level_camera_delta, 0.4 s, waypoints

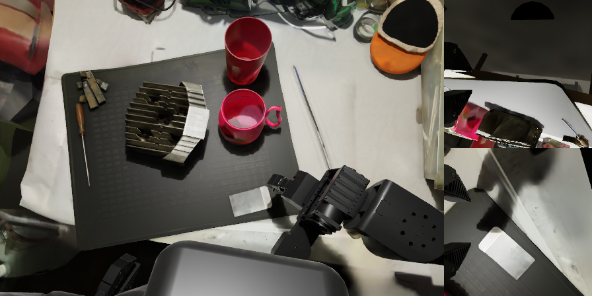R 149 795 59, -6 99 9, -82 -10 56, 56. L -190 825 -86, 44 43 79, -10 -85 52, 26. Camera 856, 1 98 20, 100 -1 0

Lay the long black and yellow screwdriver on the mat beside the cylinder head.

R567502509516444491492 L500500500500500500499
